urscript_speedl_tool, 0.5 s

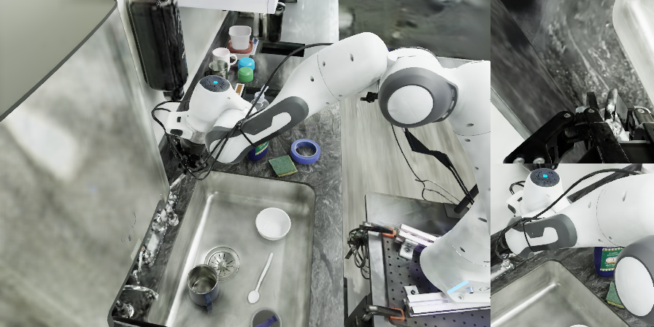R -190 756 660, -35 94 5, 69 29 -66, 25. Camera 992, 0 74 67, 100 0 0

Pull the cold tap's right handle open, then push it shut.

speedl(in_tool([0.002, 0.021, -0.027, 0.00, 0.00, 0.23]), a=5)
rq_move(127)
